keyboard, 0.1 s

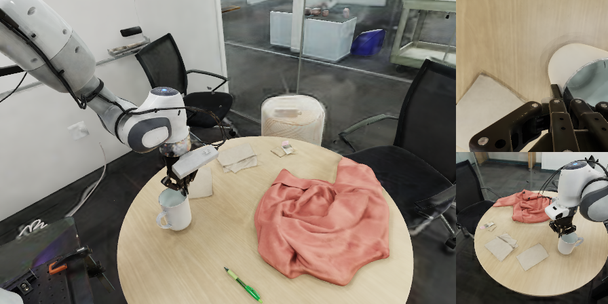R -194 629 642, -3 100 -2, -73 -3 -68, 5. Camera 745, -5 60 80, 100 9 0

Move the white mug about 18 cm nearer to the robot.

> x5
